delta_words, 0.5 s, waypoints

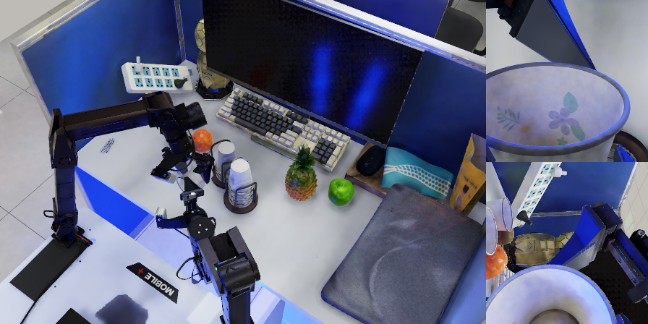R -146 1065 730, -29 -5 96, 6 -100 -4, 76. L -125 1056 764, 31 92 -26, -73 40 55, 82. Camera 1241, 0 79 61, 100 0 0

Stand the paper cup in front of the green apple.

R right 10 near 7 tipnear 1 cw 2 tipleft 4 close 3 L left 31 up 52 away 18 tipaway 0 close 1
